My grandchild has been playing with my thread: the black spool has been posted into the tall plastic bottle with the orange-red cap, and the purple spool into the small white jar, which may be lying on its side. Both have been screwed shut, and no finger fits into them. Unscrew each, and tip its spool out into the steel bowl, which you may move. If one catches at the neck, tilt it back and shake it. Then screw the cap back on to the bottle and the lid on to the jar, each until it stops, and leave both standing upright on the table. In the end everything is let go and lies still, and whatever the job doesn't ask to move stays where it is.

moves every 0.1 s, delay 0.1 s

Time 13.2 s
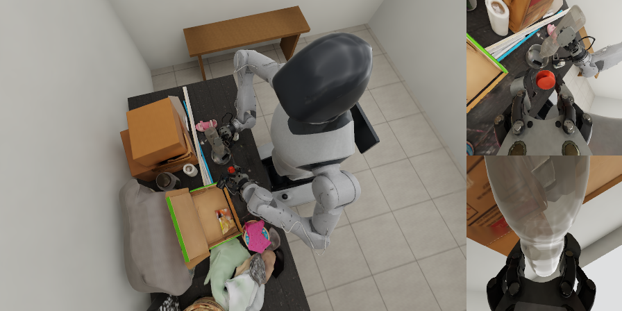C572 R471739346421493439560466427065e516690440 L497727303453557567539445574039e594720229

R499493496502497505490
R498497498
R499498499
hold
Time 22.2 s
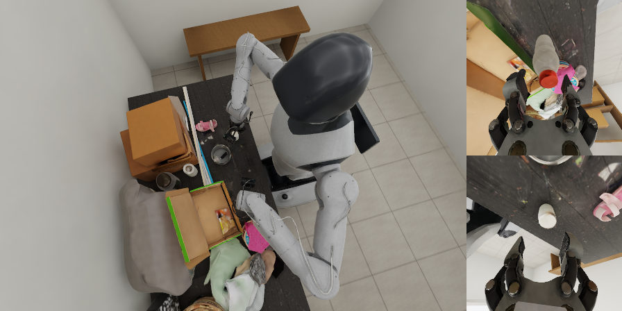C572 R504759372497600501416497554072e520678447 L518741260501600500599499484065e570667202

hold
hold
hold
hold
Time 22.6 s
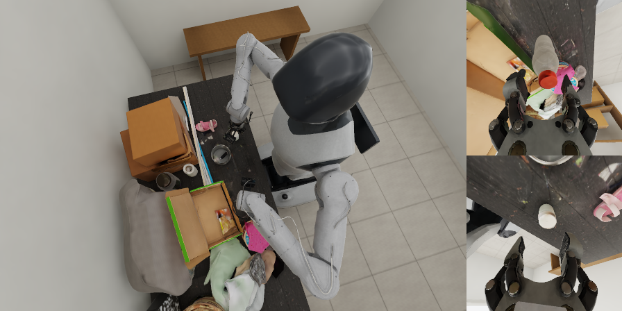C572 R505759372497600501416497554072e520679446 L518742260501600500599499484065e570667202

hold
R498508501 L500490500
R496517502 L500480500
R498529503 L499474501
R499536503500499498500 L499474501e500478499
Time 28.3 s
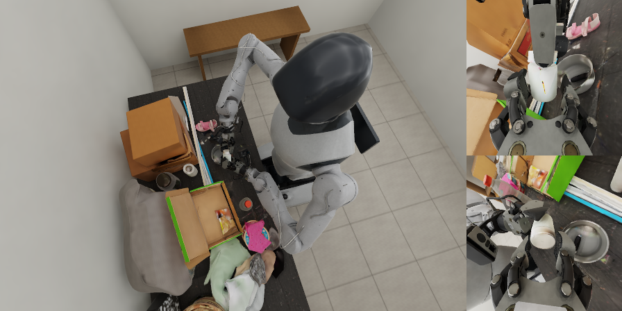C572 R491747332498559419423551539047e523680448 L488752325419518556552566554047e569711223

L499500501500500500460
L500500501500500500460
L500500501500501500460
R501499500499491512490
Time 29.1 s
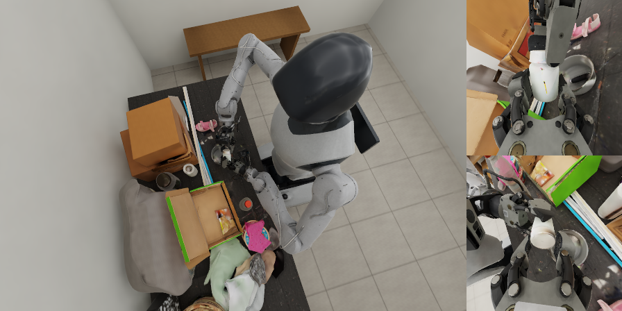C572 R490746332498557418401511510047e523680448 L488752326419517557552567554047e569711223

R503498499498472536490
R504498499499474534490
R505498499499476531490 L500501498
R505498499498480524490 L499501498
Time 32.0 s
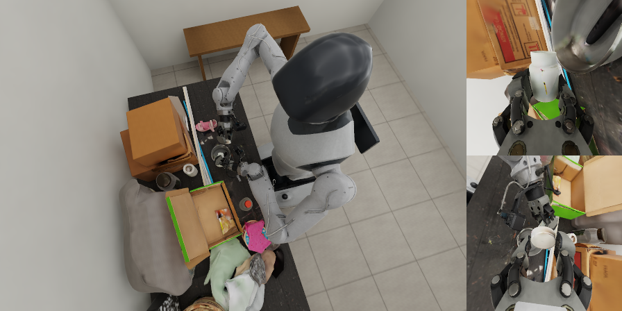C572 R490734341503555416425446462047e532672454 L476763324414540531533591473047e552708233

L495494505475506509490
L496493506475507510490
L498495506479507509490
L498497506482507507490
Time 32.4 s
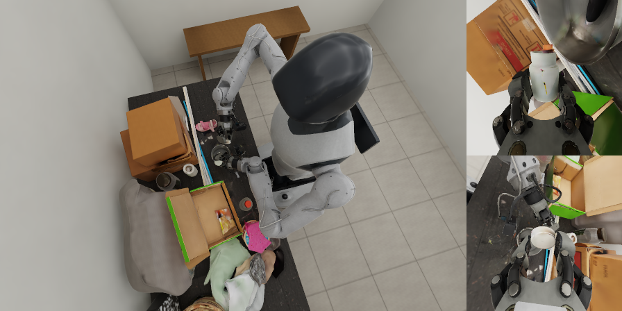C572 R490734342503555417425446462047e532672454 L475762326411539525518579441047e545706238

L498498504487505505490
L498498503491504504490
L499500501496502502490
hold
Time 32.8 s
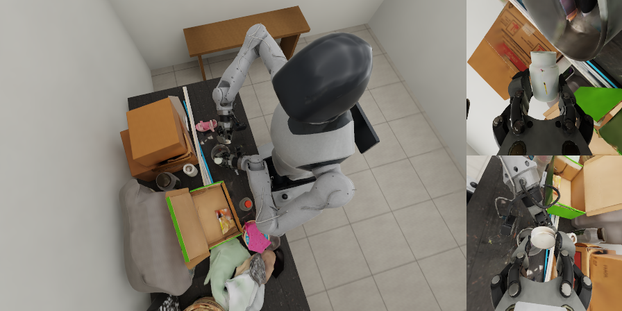C572 R490734342503555417425446462047e532672454 L475761327411538525510570429047e542704240

hold
hold
L499500498503498499490
L498499497507497498490
L499501495513495495490
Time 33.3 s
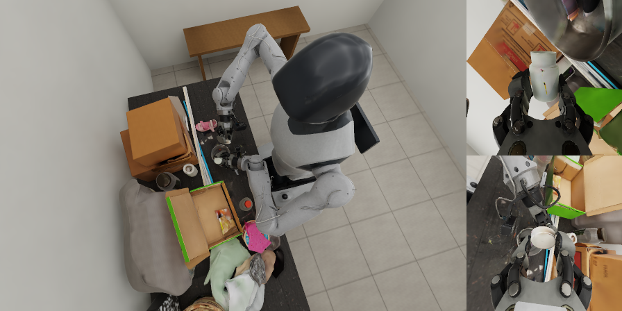C572 R490734342503555417425446462047e532672454 L474761327411537525512573433047e543705239

L501503494518494493490
L503503495522493491490
L504504496525493490490
L506503497526494491490
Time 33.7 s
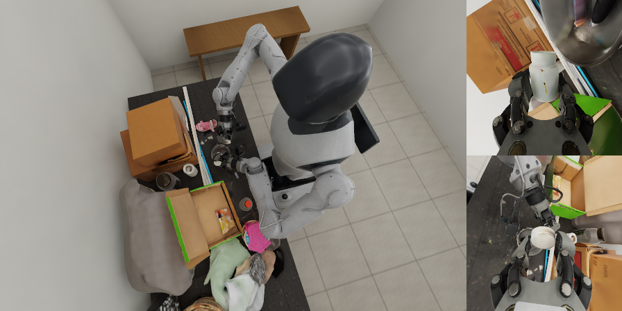C572 R490734342503555417425446462047e532672454 L474762324413540528527588460047e548707236

L507504497526495491490
L509502499527496491490
L510500499527497492490
L513497501527498493490
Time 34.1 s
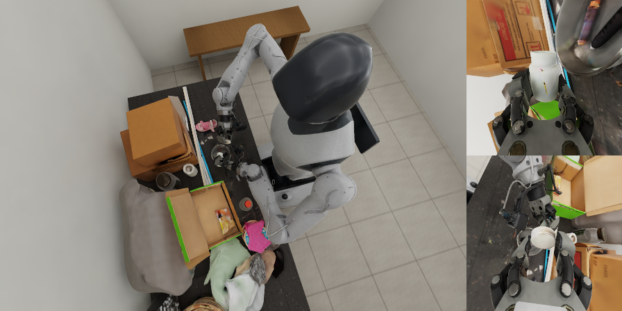C572 R490734342503555417425446462047e532672454 L476763324415537538539592498047e556710231

L514495501527498493490e527509490
R500504498 L516490503527498493490e528509491
R500508496 L517487503527499493490
R501515492 L517483504525500494490
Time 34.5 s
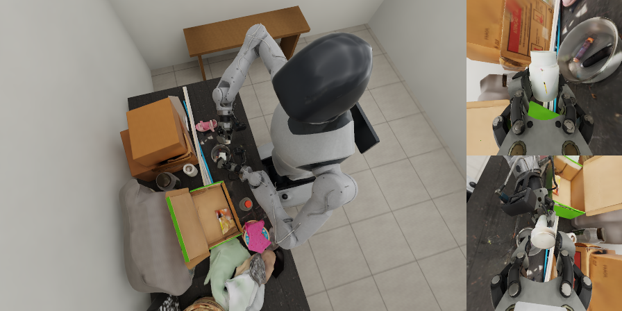C572 R489735341502555416425445462047e530673453 L482760324418528550548581534047e566712227

R502519489 L516481503523500495490
R503518486 L513482504517500497490
R504516485 L510486503512500498490
R503514485 L506490503507501500490
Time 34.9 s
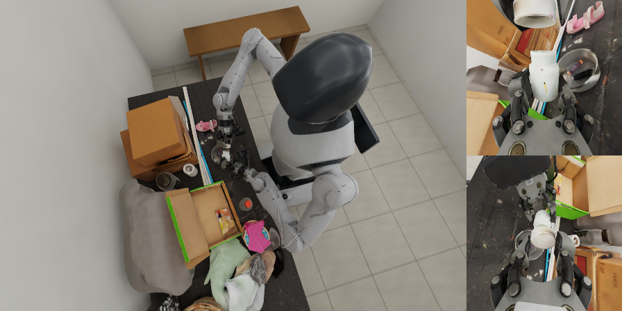C572 R489741336502555416425445462047e526676450 L487754325419519555551568552047e571713224

R503513486 L503495501
R503511488 L501497501
R503510490 L501497501
R503506491 L501498502
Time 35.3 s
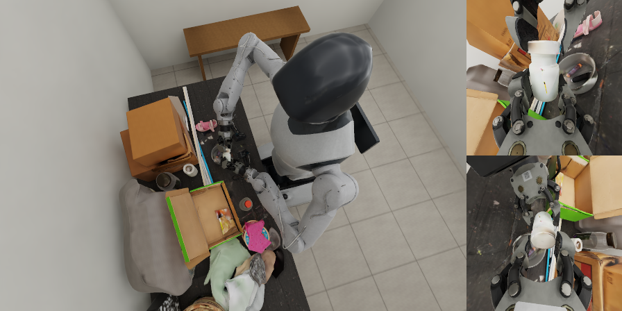C572 R489745331502555417425446462047e522679448 L487753325419517556551567553047e572713224

R503505493 L501498502
R503503496500506489490 L501498502
R503502498500514479490 L501498502
R503501498501521470490 L501497502
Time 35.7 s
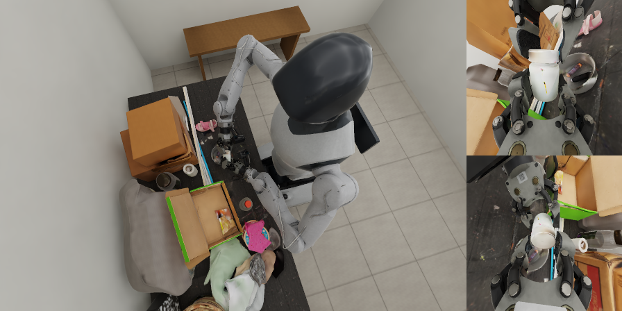C572 R489746330502555417414458471047e521680447 L487753325419518556551567554047e572713224

R502500498501525464490 L501497502
R501499499501526463490 L501497503
R501499499501527464490 L501497503
R500499500501524469490e505505502 L502498503
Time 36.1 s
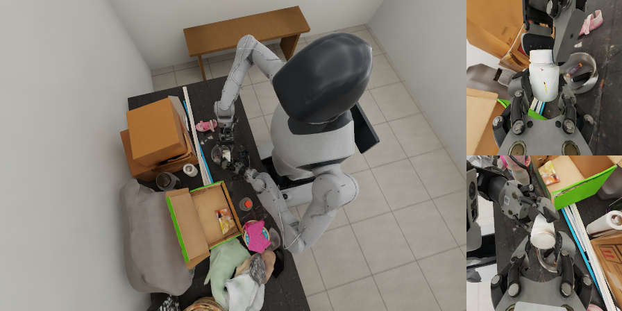C572 R489747331500557418401512509047e522681447 L487753324419518555551567554047e572713224

R500499500501520472490e505505502 L502498503
R500500500500517478490 L502499503
R499501500500513483490 L502499503
R499501500501511486490 L502499503
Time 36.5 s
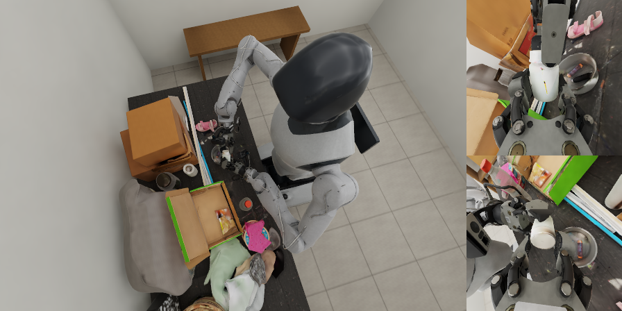C572 R490747331499558418416544532047e523682447 L487753325419517555551567554047e572713224

R498501500501510487490 L502499503
R498501500501509488490 L502499503
R500500500500500500490 L500500500
R500500500500500500490 L500500500
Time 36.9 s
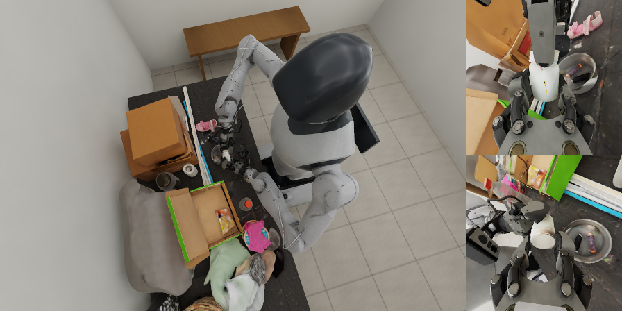C572 R490747331499559419425553539047e523682447 L487753325419517556551567554047e572713224

R500500500500502497490
hold
hold
hold
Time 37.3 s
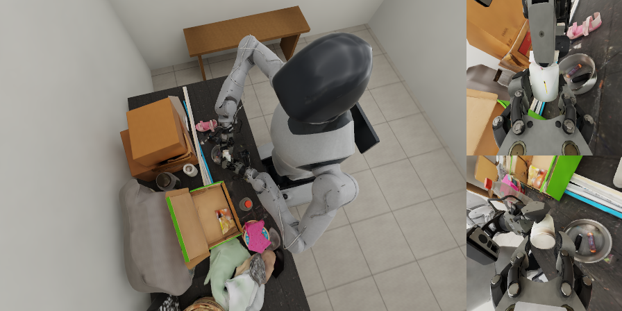C572 R490747331500559419427555540047e523682447 L487753325419517556551567554047e572713224

L500500500500500500531
L500500500500500500531
L499501499499499500526
L499502498499499499508
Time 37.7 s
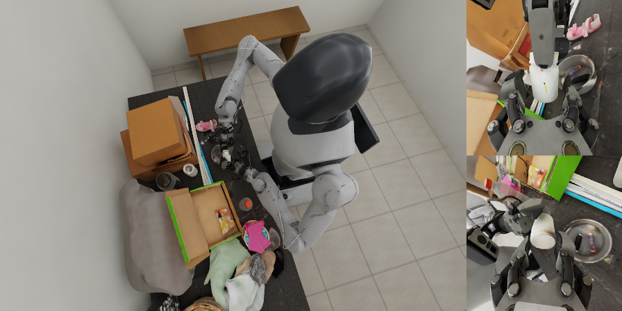C572 R490747331500559419427555540047e523682447 L487752325419517556551567554076e572713224

hold
hold
hold
L506499494
L514497489
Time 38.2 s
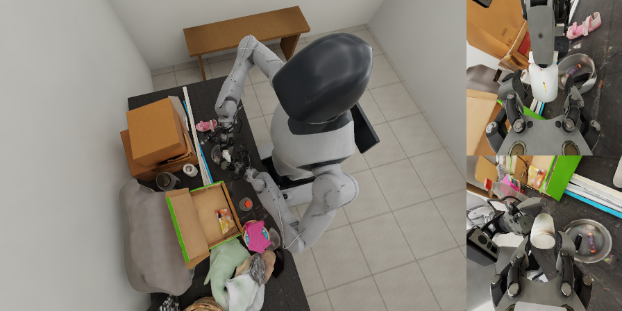C572 R490747331499559419427555540047e523682447 L488752324419517556551567554078e574712222

L527496482
L535495478
R503501509504500500490 L531497481
R505503518508500500490 L523498486
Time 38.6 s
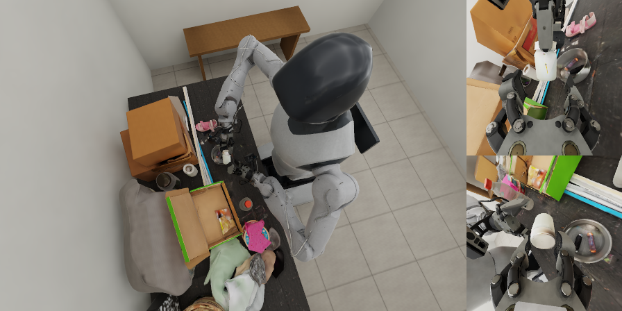C572 R491747332500561420427554542047e524681448 L499750317419517556551567554078e580707217

R509503532514500501490 L512499493
R512505543519500502490 L505501498
R514508547524500502490
R514511547527500501490
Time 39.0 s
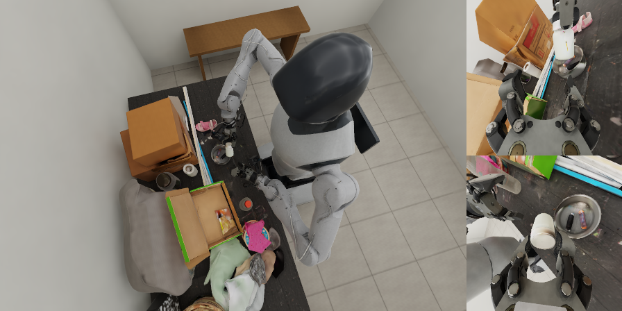C572 R495751348499580440427540555047e528677451 L502749315419518556551567554078e583705214

R512514538526499501490
R509518531526499501490
R508522518524499501490
R508524508521498500490
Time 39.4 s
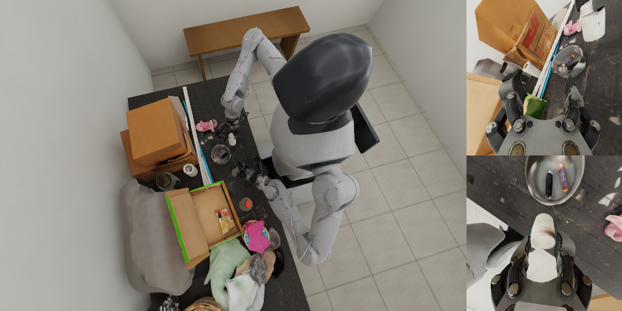C572 R499758363497597475427515567047e525678449 L502750315419518556552567554078e583705214

R506527500517498500490
R503528496515499500490
R503526494512499499490
R501524492508498499490
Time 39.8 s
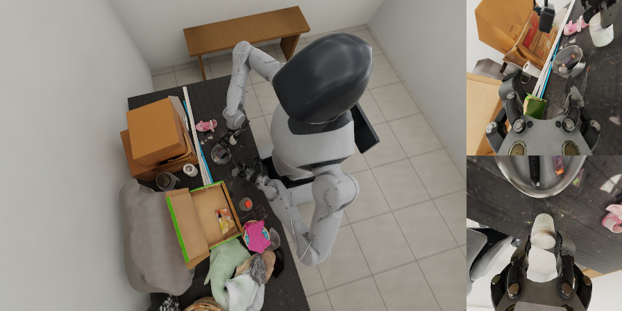C572 R500769363497600498427499568047e515686440 L502750315419518556552567554078e583705214

R500518495504499500490
R502513499
R502507501501499500523
R501502501501499500523
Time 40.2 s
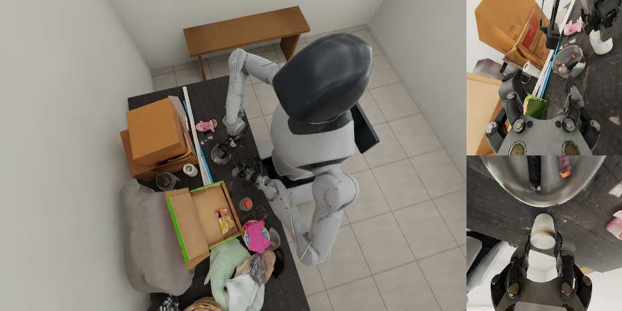C572 R500774361497600501426497567049e511689435 L502750315419518556552567554078e583705214

R501500501500500500520
R500500501500500500505
hold
hold
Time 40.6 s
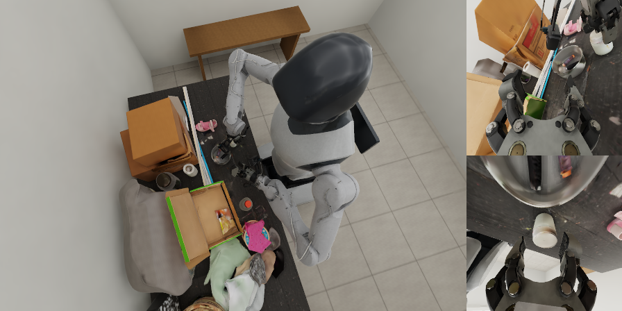C572 R500774361497600501426497567069e511689435 L502750315419518556552567554078e583705214

hold
R500494501
R500487501
R499475500
R498468499
R497472498
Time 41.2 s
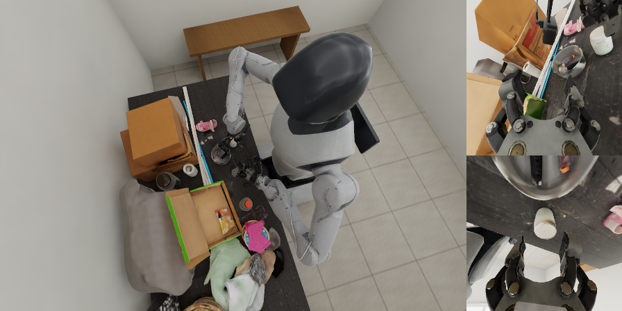C572 R500766362498600502426497567069e511687436 L502750315419518556552567554078e583705214

R498479499
R499489500e497489501
R498495499e497491500
R498499501
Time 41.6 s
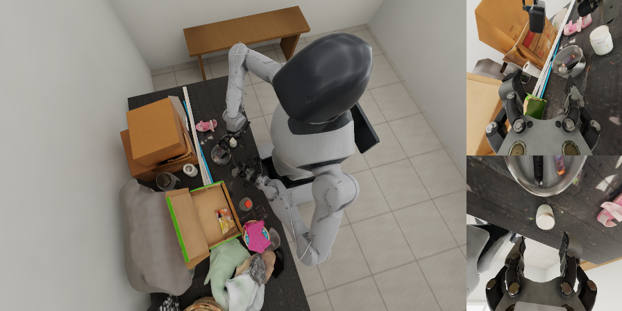C572 R500760361497600501426497567069e510683437 L502750315419518556552567554078e583705214

hold
hold
hold
hold
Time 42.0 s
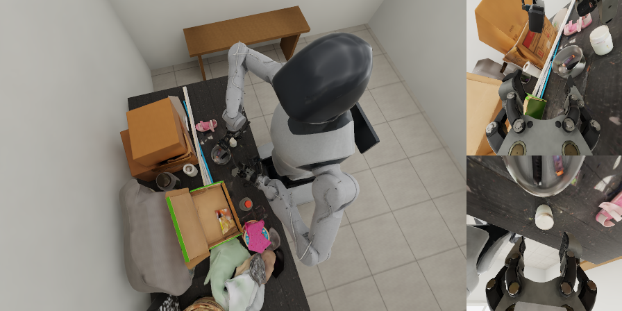C572 R500760361497600501426497567069e510683437 L502750315419518556552567554078e583705214

hold
hold
hold
hold
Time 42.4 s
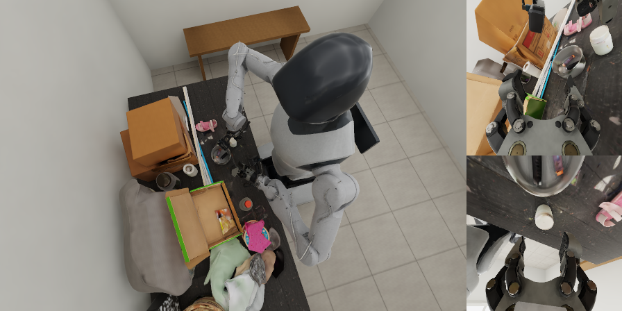C572 R500760361497600501426497567069e510683437 L502750315419518556552567554078e583705214

hold
hold
hold
hold
